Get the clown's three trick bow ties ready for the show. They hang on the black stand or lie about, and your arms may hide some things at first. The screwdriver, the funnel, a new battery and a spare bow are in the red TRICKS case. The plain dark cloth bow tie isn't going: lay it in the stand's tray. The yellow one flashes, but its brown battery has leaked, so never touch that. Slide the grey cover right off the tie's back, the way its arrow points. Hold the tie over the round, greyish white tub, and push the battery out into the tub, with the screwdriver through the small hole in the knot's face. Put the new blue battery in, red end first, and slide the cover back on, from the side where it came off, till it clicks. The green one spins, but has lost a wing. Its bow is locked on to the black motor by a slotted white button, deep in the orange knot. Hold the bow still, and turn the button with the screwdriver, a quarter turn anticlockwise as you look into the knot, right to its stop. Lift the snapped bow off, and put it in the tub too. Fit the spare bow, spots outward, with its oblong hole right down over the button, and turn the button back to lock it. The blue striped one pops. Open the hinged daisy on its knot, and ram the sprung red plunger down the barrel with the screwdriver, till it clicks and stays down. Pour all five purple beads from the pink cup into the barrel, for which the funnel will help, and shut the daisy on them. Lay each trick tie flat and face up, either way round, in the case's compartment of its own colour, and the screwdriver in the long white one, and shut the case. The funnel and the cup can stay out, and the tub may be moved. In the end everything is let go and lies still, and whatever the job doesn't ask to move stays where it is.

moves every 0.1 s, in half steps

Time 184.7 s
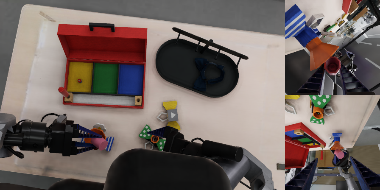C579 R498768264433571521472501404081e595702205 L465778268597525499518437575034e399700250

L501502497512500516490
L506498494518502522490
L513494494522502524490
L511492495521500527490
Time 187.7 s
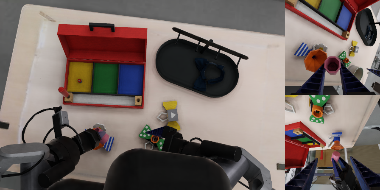C579 R497769264433571521471501404081e593703205 L464773275539583541578447532034e379681238

R486506504 L483480560514494522490
R485506502 L490478560513496520490
R482508504498500497500 L486480558513496520490
R474510504 L476482564516492526490
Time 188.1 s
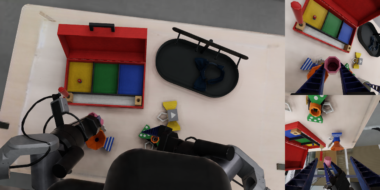C579 R493770265434572520471500404081e590705206 L460770287522584550585458531034e382684243

R477504505 L483488545513494518490e518526506
R476510503501498497500 L476496533512496516490e514524492
R466514506 L452506529513492525490
R453514508499500498500 L437516520515492528490
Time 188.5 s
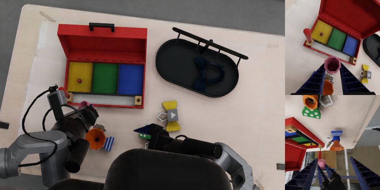C579 R487772266434573520472501404081e585709207 L453769295507580559590469531034e386689243

R453516508498500497500 L434526503514494527490
R470508504 L454524490506496517490
R477508505e469514500 L461524482505496511490
R473512505500500496500e462516500 L450528479508496514490
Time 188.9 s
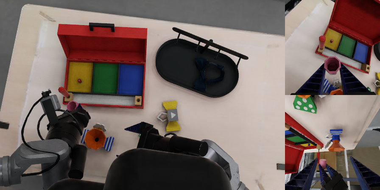C579 R480774267436574520472501404081e577713208 L443773294496576565592477532034e386692239

R466512506 L438540468506496517490
R467512504 L440538467508496516490e500510453
R471512506498500497500 L439538465508496516490e501510452
R470510504 L438540463505494516490
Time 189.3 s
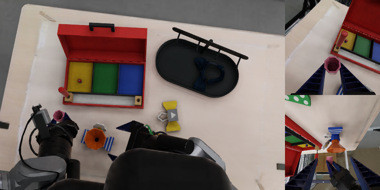C579 R474776268437575519472500404081e570715210 L431780288485570570593486534034e386693231

R479506504 L459526478504496510490
R480508503 L459528476505498511490
R479510504501498497500 L449530475508498514490
R473508505 L438540463505496516490
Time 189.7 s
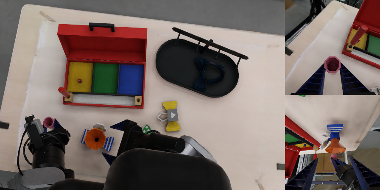C579 R469777269437576519472501404081e566717211 L421785284478565572593492536034e387695226

R483506503 L457526475503498512490
R488506503499500498500 L462526476504498510490
R488506503 L460530477506498510490
R485504502e495500519 L458532474503498512490e516514472
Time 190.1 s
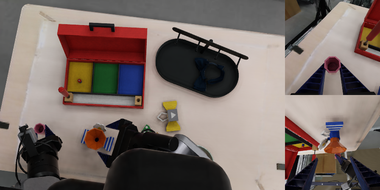C579 R466778269438576518472500404081e563717213 L413791280472561574593497538034e389697222

R489504502e502500522 L467524480504498510490e513512476
R495504503 L477514489503498505490
L487518494
L493522497
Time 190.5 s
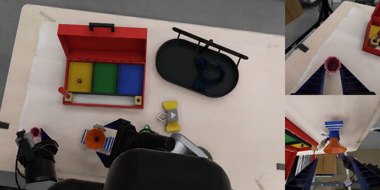C579 R465779269438576518472500404081e564717215 L409795277469559575592500539034e391699220

L496520498
Re508498516 L497514499
Re510496517 L499514498
L499512498501500502490
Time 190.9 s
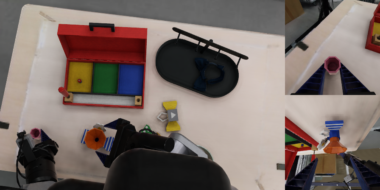C579 R465778269438576518472500404081e565717217 L408798277468558575592500539034e393701220

L499512498
L500510500
L498510501
L500506500
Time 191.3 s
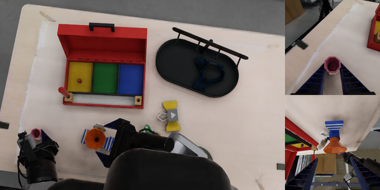C579 R465779269438576518472500404081e565717217 L408800277468558575592500539034e394702220

Re505498511
Re505498511
hold
hold
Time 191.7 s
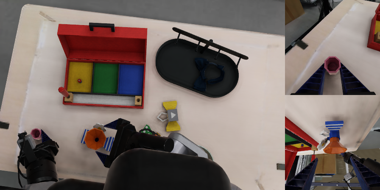C579 R465779269438576518472500404081e565717218 L408800277468558575592500539034e394702220

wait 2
R493512500499500498500
R487524498
R485524498499500498500
R490520499
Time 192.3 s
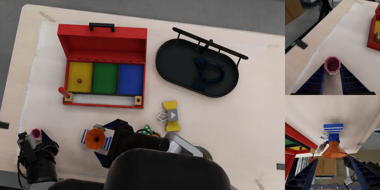C579 R463782269439577518472500404081e563717219 L408800277468558575592500539034e394702220

R493508500
R494508501
R492510502e500498519
R489510502e499498522
